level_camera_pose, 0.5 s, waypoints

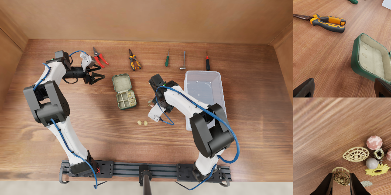R 89 826 278, 6 100 7, -81 0 58, 20. L -244 762 448, 82 48 30, 44 -20 -88, 68. Camera 857, 0 93 37, 100 0 0
R522707319506600507419500558020 L439691362582548530544480412068

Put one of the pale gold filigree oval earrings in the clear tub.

R541679319503600506504494600017 L439690362582549530543481412069
